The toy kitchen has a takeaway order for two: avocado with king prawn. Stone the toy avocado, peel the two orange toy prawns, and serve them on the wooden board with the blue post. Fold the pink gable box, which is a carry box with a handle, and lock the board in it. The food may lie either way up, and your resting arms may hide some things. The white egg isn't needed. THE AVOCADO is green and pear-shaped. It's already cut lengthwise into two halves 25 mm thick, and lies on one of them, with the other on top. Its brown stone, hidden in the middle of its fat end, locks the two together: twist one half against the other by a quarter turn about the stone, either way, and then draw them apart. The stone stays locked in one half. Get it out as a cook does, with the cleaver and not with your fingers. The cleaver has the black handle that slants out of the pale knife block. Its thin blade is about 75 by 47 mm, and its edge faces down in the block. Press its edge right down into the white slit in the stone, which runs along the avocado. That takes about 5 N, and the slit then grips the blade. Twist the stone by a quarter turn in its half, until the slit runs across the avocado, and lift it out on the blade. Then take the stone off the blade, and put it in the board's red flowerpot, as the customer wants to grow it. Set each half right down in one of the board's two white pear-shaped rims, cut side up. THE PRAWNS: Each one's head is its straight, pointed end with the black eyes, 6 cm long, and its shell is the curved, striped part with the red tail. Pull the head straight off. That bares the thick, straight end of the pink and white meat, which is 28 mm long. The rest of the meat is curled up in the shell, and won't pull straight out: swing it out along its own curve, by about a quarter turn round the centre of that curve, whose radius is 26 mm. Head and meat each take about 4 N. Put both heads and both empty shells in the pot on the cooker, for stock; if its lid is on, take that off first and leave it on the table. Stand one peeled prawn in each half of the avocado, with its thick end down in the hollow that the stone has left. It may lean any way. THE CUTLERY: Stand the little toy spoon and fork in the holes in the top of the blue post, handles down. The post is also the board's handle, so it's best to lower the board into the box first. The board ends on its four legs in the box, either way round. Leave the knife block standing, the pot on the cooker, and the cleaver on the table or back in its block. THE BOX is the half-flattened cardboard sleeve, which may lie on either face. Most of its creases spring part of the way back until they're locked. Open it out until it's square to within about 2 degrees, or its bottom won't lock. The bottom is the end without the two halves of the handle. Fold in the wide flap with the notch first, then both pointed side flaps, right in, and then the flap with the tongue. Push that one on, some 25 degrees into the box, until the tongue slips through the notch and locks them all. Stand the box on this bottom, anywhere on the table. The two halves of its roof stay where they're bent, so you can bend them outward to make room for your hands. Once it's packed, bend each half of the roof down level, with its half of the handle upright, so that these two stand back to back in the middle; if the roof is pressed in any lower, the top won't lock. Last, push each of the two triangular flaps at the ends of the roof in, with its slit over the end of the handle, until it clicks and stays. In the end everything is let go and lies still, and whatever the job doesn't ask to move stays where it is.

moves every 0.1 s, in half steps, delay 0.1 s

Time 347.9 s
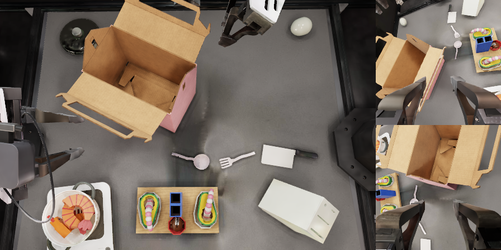C576 R516607316453587483484473405039 L459606273562573526501466594039

R530528436512478481500 L523490481490476501500
R528532435512478484500 L522494480490476501500
R531540435513478482500 L523494479488476500500
R530542436513480482500 L523494481490476501500
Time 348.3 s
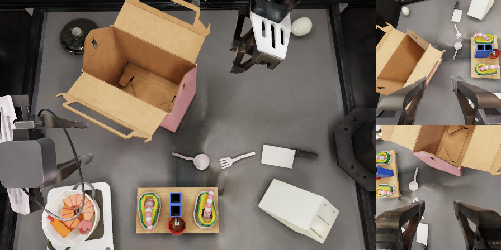C576 R521613306465592484494481402039 L463606271556577530486473595039

R529548438512480484500 L523494481489476503500
R531552439512480484500 L522494480489476503500
R531556442513480482500 L522496480488476500500
R521538459509486489500 L517494487494484499500
